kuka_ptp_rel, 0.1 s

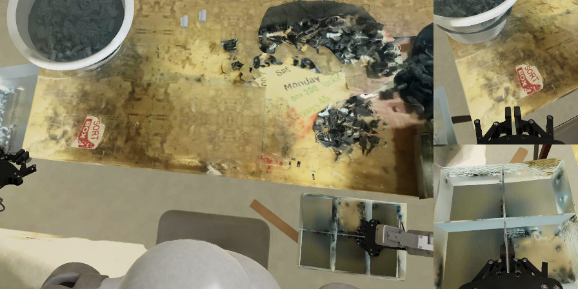R joints 35 108 -85 -101 39 -39 55, 163 -364 -45, 1 72 -70, 100 -1 0, 3. L joints 65 35 -80 -125 -45 38 -57, 257 444 130, 75 -29 -59, -36 -93 -1, 4. Camera 151 -7 958, 21 2 -98, 11 -99 0

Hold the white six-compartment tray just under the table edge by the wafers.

R: PTP_REL {A1 -0.01, A2 -0.71, A3 -0.02, A4 0.14, A5 -0.34, A6 0.36, A7 -0.44}
R: GRIP(0.0)
L: GRIP(2.9)
